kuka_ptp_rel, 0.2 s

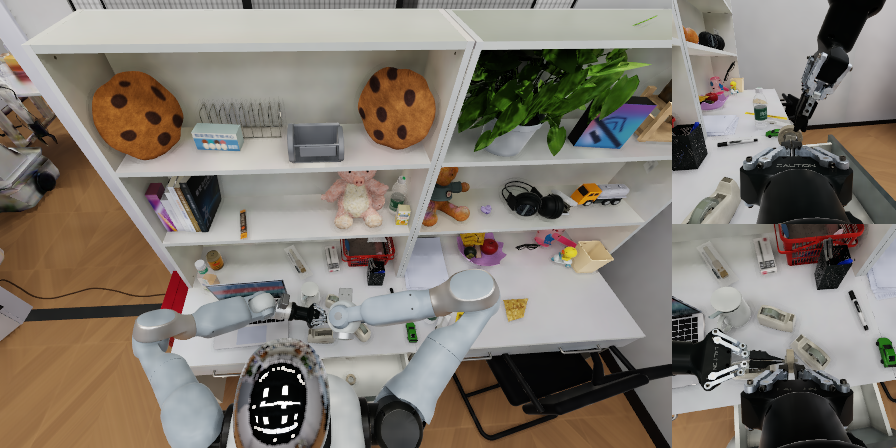R joints -132 -49 85 133 162 10 67, 370 -133 182, 36 -5 -93, -12 -99 0, 11. L joints -2 -50 75 -90 -61 -17 36, 384 -115 159, -12 -96 -26, -99 12 0, 4. Camera -108 -64 1288, 65 -4 -75, -4 -100 2

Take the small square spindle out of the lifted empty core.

R: GRIP(0.0)
L: PTP_REL {A1 -0.07, A2 0.93, A3 -0.02, A4 0.06, A5 -0.07, A6 -0.39, A7 0.93}
L: GRIP(0.0)
